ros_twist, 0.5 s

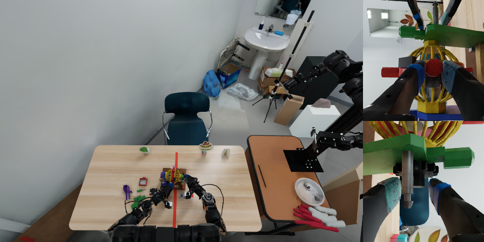R 374 -87 121, 74 67 -8, 12 -2 99, 27. L 317 -3 131, 65 -75 -8, -12 0 -99, 17. Camera -68 -62 1273, 62 0 -78, -1 -100 -1

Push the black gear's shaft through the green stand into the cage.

right_twist: {linear: {x: 0.000, y: 0.000, z: 0.000}, angular: {x: 0.00, y: 0.00, z: 0.00}}
right_gripper: {position: 0.028}
left_twist: {linear: {x: 0.004, y: 0.003, z: 0.005}, angular: {x: 0.00, y: -0.01, z: 0.02}}
left_gripper: {position: 0.023}
